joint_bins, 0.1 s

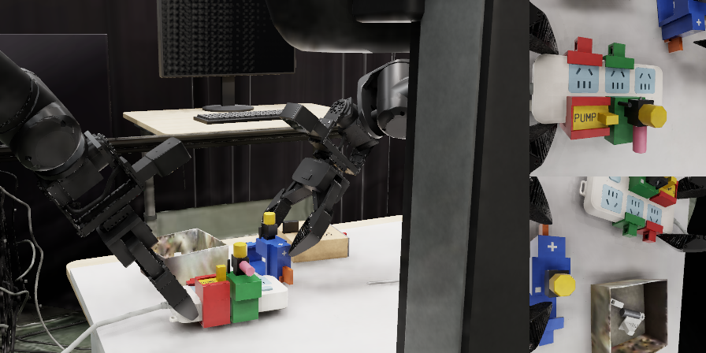R joints -24 -32 55 -79 4 8 53, 342 -39 48, -7 64 -77, 99 11 0, 82. L joints -21 60 -74 -100 10 10 -29, 231 151 25, -1 -57 -82, -100 2 0, 69. Camera -599 405 400, 89 -40 -21, -41 -91 0

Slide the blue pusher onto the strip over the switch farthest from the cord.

128 128 128 129 128 128 128 116 128 128 128 128 128 128 128 78
